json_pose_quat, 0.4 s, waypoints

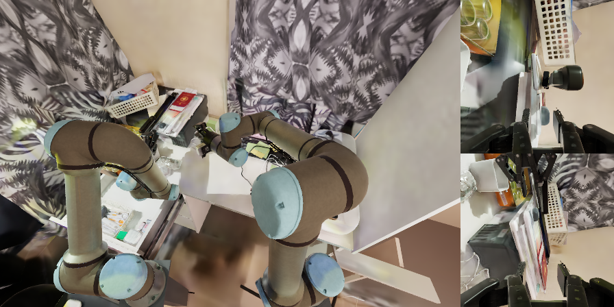R 583 139 257, 74 62 -26, 20 17 96, 42. L 627 364 187, 99 -13 -6, 7 4 100, 31. Camera -100 -9 919, 63 -1 -77, -1 -100 1
{"right": {"position": [0.583, 0.139, 0.257], "rotation": [0.254, 0.336, 0.721, 0.551], "gripper": 0.042}, "left": {"position": [0.627, 0.364, 0.187], "rotation": [0.526, 0.536, 0.495, 0.437], "gripper": 0.031}}

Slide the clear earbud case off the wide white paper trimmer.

{"left": {"position": [0.664, 0.366, 0.177], "rotation": [0.530, 0.527, 0.499, 0.439]}}
